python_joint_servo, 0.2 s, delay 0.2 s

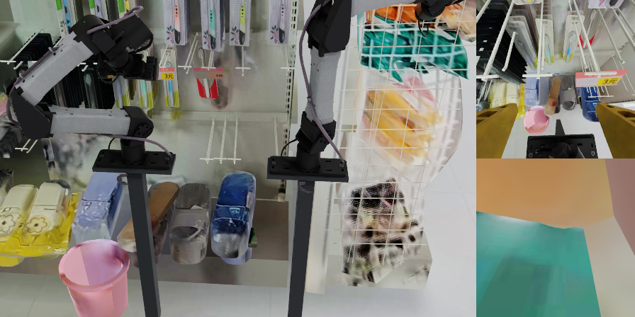R joints -63 90 95 -60 -49 -49, 277 -501 806, 84 1 -54, 2 -100 2, 94. L joints -58 18 51 -91 -38 -45, 114 241 706, 74 -2 -68, -3 -100 0, 94. Camera -1270 -137 1418, 82 6 -57, 7 -100 0
right.servo_j([-1.103, 1.577, 1.650, -1.039, -0.848, -0.856])
right.gripper.move(0.094)
left.servo_j([-1.011, 0.318, 0.886, -1.590, -0.656, -0.787])
left.gripper.move(0.094)

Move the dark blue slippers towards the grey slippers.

left.servo_j([-1.296, 0.608, 0.848, -1.568, -0.595, -1.181])
